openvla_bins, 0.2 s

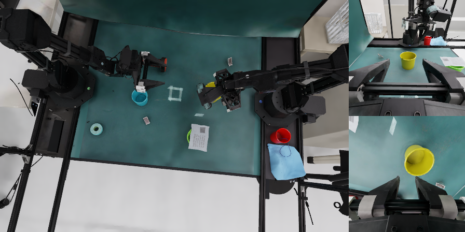R 191 -86 859, -3 10 99, -34 -94 8, 32. L -43 -162 825, 99 11 1, -10 97 -24, 67. Camera 949, 1 -23 -97

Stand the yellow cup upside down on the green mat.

127 129 134 128 127 129 115 128 128 128 128 128 128 255
